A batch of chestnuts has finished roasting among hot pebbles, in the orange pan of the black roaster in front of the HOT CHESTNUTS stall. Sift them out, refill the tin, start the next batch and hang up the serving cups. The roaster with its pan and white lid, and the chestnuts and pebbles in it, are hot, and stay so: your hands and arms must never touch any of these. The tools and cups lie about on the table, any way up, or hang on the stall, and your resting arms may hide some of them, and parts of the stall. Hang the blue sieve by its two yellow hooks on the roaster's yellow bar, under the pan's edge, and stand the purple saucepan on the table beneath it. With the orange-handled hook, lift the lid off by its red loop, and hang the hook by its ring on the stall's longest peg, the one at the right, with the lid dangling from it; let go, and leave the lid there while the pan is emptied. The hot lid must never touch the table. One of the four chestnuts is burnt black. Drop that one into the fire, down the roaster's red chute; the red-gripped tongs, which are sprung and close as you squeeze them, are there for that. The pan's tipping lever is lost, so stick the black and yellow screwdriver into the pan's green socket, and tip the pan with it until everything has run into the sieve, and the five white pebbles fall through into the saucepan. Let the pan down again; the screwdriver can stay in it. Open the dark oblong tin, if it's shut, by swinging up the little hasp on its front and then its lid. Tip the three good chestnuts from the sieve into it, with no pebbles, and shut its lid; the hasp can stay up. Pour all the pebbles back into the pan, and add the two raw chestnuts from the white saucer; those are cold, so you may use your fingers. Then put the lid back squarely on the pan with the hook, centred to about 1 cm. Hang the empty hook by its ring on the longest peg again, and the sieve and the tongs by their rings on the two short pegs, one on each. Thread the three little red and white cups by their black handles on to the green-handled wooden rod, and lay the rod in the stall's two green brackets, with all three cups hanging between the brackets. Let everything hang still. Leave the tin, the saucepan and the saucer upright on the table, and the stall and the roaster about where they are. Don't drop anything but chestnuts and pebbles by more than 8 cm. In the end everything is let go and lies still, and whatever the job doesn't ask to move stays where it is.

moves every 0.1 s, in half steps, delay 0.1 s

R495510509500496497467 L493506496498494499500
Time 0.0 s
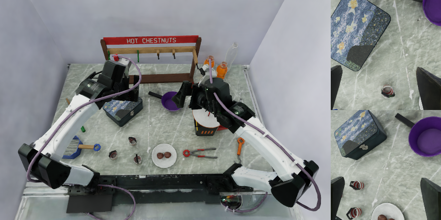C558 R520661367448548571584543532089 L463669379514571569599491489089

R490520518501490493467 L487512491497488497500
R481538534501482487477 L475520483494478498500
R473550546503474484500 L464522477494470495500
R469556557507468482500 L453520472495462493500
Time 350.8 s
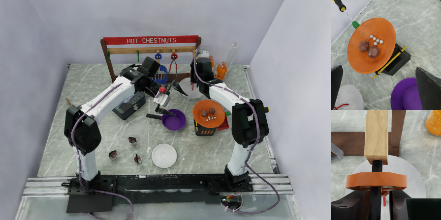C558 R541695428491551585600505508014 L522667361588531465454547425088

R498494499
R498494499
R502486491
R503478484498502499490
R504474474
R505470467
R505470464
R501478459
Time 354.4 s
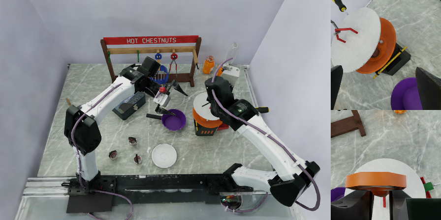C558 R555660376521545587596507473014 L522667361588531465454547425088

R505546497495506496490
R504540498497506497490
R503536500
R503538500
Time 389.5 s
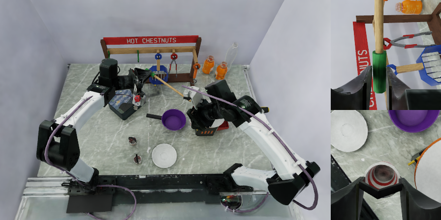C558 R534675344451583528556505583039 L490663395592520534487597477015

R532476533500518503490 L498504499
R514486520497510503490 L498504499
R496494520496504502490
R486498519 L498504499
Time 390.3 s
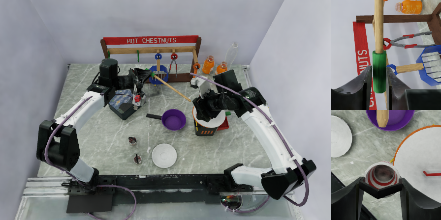C558 R538673352455583532564506576039 L490663395592520534487597477015

R477492517
R474494517
R473494519
R479492518
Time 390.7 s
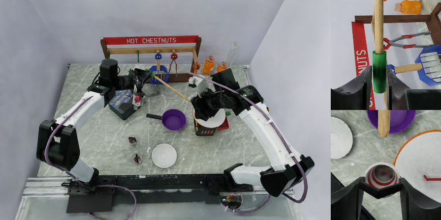C558 R536673353455583531564506577039 L490663395592520534487596477015

R484490515
R489490512
R491490511
R489490509
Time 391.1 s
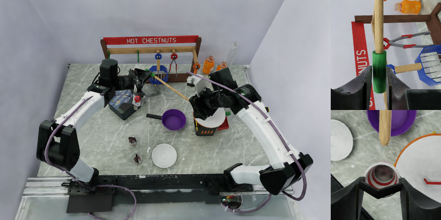C558 R535673354455583531564506577039 L490663395592520534487596477015

R489492509
R489492509
R493496508
R496500505
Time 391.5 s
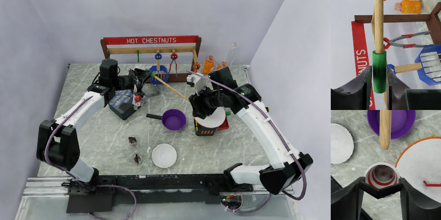C558 R534672355454582532564506576039 L490663395592520534487596477015

hold
hold
hold
hold
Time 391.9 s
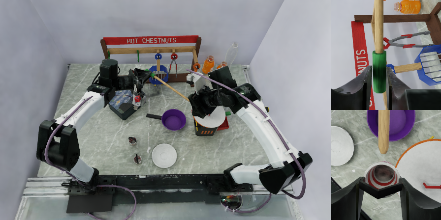C558 R534672356453582533565506576039 L490664395592521534487596477015

R496502505
R489502512
R486502517
R482500521
R482498521
R480496520
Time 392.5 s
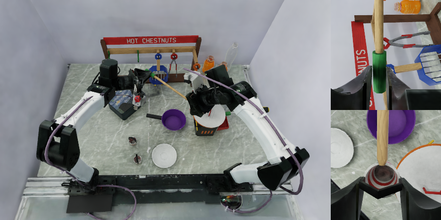C558 R532673358454583532564507576039 L490663395592521534487596477015

R480496520
R480496520
R480496523502504501490
R478496526
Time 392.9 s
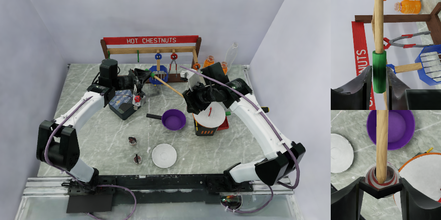C558 R529673360454583532564507576039 L490663395592520534487596477015

R471496530
R464496535
R460496540
R459498538
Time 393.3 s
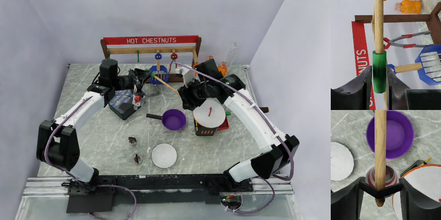C558 R524673365454583532565507576039 L490663395592520534487596477015

R460498540500500500490
R460498540
R460498540
R461500535
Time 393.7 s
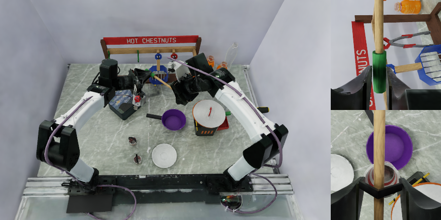C558 R517673371454583532565507576039 L490663395592520534487596477015

R463500534
R461498535
R464498535
R468500531
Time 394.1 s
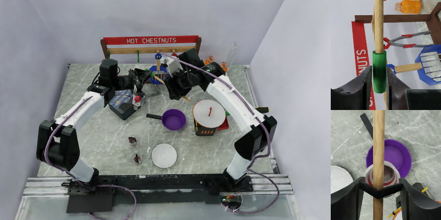C558 R510672377453582533564507576039 L490663395592520534487596477015

R475502523
R483504517
R488506511
R492508506
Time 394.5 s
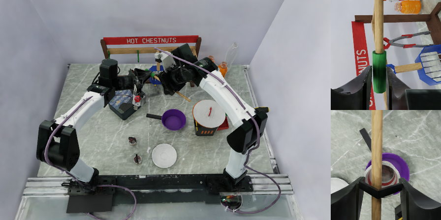C558 R505672382452581534564506576039 L490663395592520534487596477015

R496508502
R496510502
R496512502
R495514503
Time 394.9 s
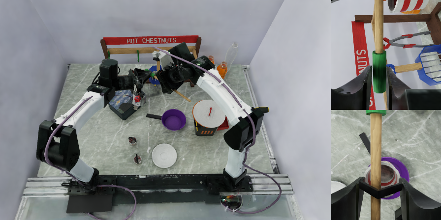C558 R503672384452581534564506576039 L490663395592520534487596477015

R497512500
R500510497
R502506494
R504504495
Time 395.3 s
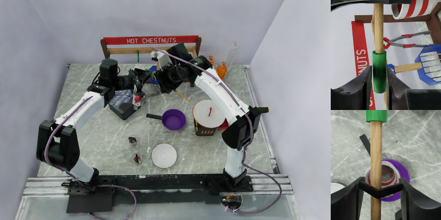C558 R502673385452582533564507576039 L490663395592521534487596477015

R504504495
R504504495
R505506494
R504506495
R503504497
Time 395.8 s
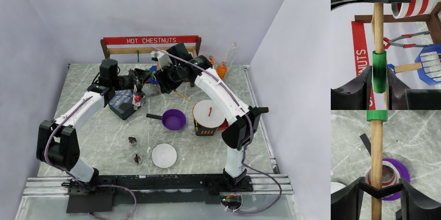C558 R502673384453582533564507576039 L490663395592521534487596477015

hold
hold
hold
hold
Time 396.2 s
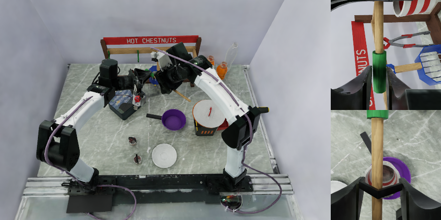C558 R502674384453582532564507576039 L490663395592521534487596477015

R504504495498500499526
R507506492497498497526
R514494483495498496522
R524482476
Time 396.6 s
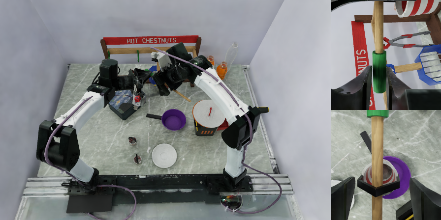C558 R503674384454583531565507576063 L490663395592521534487596477015

R536464468
R547448461498498499500
R560426449
R571402440
